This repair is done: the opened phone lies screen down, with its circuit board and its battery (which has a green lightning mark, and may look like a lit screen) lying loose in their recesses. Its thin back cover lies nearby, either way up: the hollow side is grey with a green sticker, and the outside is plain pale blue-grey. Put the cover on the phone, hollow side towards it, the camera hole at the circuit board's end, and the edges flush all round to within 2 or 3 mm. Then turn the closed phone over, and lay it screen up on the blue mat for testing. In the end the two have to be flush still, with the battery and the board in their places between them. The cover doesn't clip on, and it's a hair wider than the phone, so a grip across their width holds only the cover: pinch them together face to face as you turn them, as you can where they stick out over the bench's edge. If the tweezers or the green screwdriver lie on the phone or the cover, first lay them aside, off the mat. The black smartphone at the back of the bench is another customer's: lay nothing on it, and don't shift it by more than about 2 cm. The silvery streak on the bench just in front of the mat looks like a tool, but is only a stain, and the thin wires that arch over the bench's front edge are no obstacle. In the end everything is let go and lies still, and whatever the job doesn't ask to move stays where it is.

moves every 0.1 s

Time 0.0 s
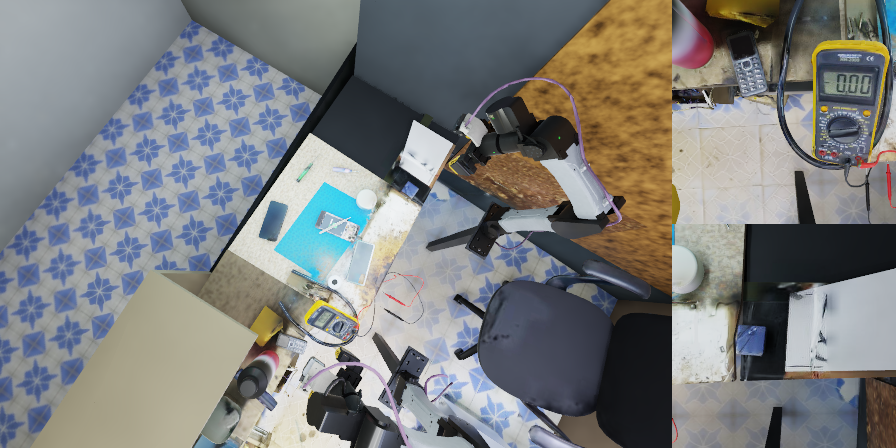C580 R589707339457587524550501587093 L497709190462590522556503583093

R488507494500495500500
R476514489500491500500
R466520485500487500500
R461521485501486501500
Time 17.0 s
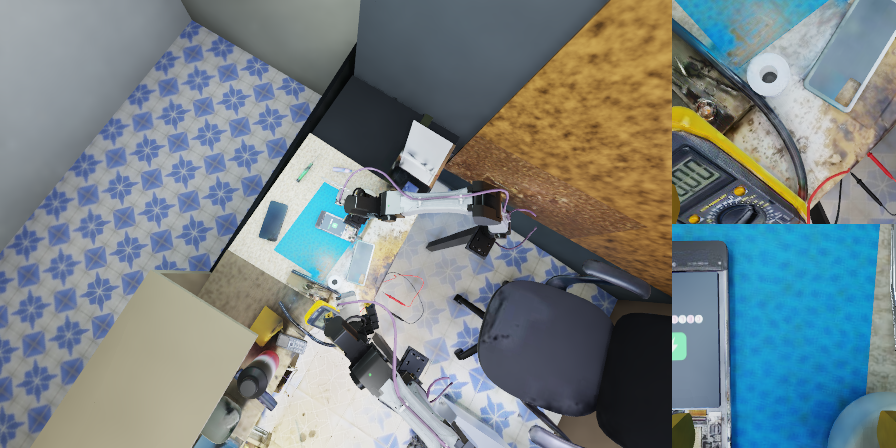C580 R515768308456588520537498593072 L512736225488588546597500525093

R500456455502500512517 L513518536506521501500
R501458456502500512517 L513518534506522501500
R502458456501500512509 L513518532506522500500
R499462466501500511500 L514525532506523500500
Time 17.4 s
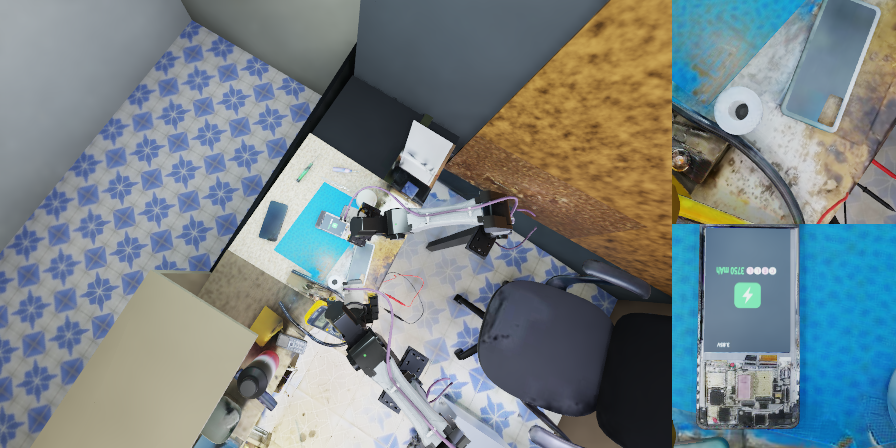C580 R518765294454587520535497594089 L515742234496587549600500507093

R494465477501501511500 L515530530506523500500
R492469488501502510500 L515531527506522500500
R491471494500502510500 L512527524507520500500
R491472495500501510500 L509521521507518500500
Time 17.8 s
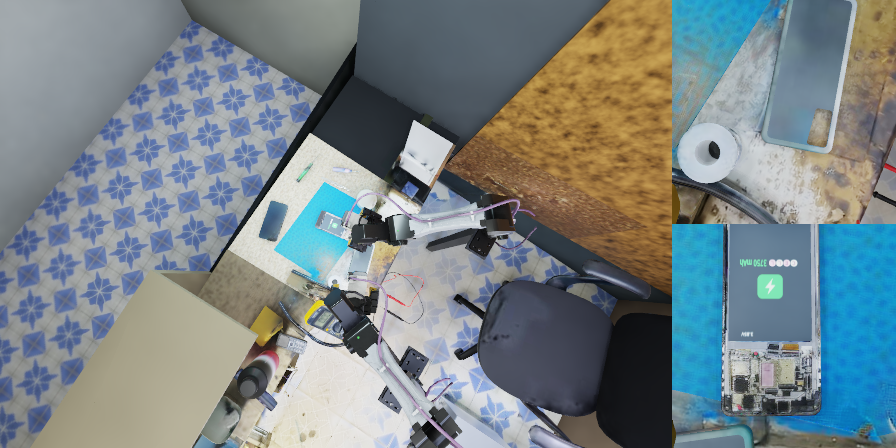C580 R519765291453586521536497593089 L517752239505586550599500489093

R490473494500500510500 L509517517507516500500
R490474495500500509500 L509515514506514500500
R489474495500500509500 L510513512505513499500
R489474495500500509500 L510510510504511499500
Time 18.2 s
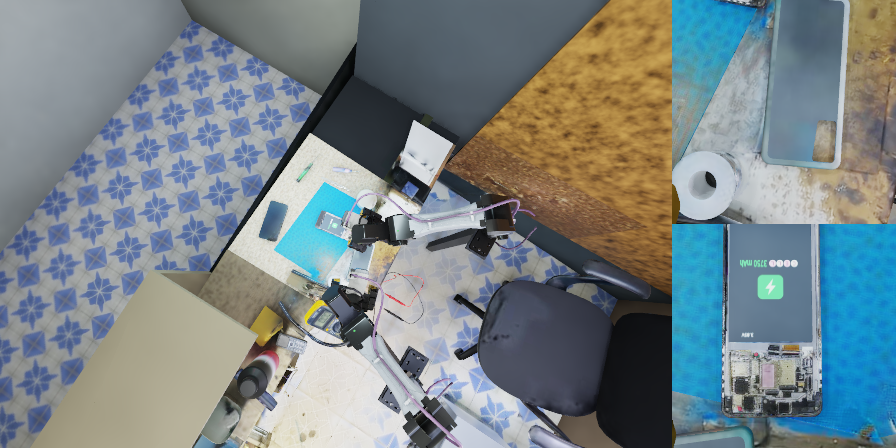C580 R518765291453586521536497593089 L517757242509585552598502479093

R489473495500500509500 L510509509503508498500
R490474495500500509500 L510509509503506498500
R490474495500500509500 L510508508502505497500
R490474495500500509500 L510510508502504497500
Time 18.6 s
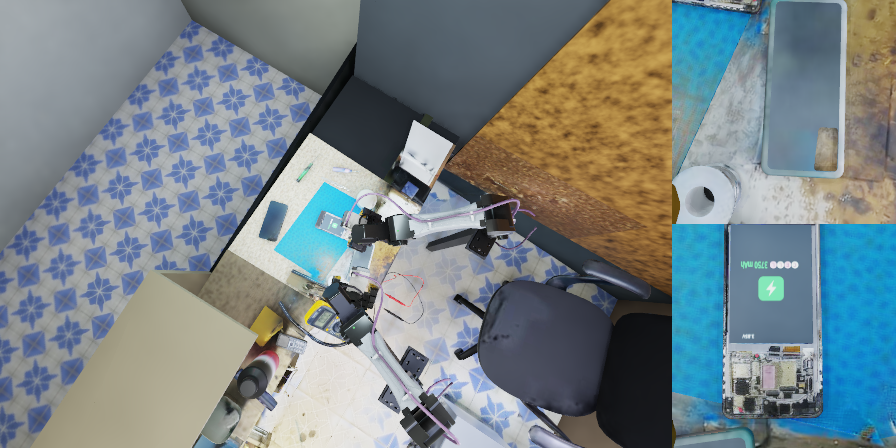C580 R518765291453586521536497593089 L517758243510585552597503476093

R490474495500500509500 L509510508502504497500
R490474495500500509500 L509509507502504497500
R491475495500500508500 L508507506502503497500
R493476495500500507500 L508505504502503497500
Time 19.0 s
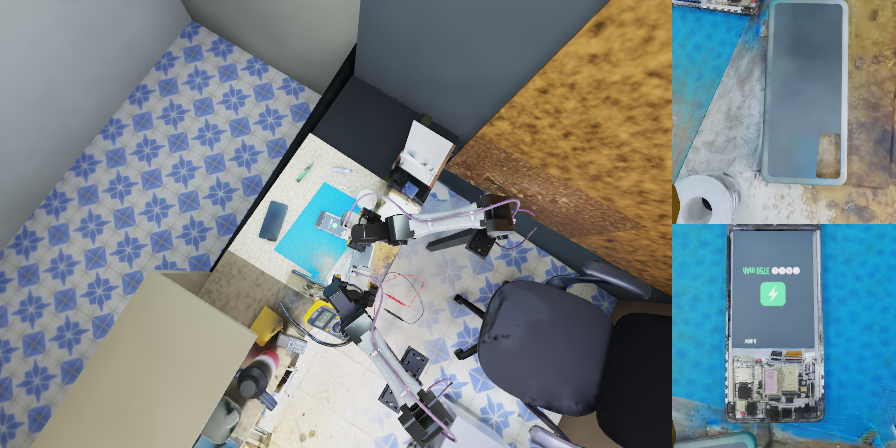C580 R518765291452585521536498593089 L518760244510585552597504476093

R493476495500500507500 L508504504501503496500
R493476495500500507500 L509504503501503496500
R493476495500500507500 L508503503501503496500
R493476495500499507500 L508503503501503496500
R493476495500499507500 L508503503501503496500
R493477495500499507500 L509503503501503496500
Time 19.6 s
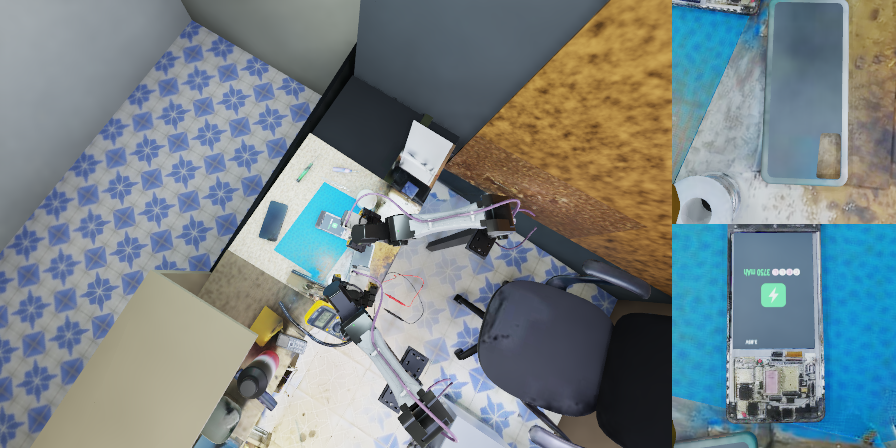C580 R517764291451585521537498593089 L518760244510585552597504476093

R493478495500499506500 L509503503501503496500
R494478496501499506500 L508503503501503496500
R494479496501499506500 L508503503501503496500
R494479496500499506500 L508503503501503496500
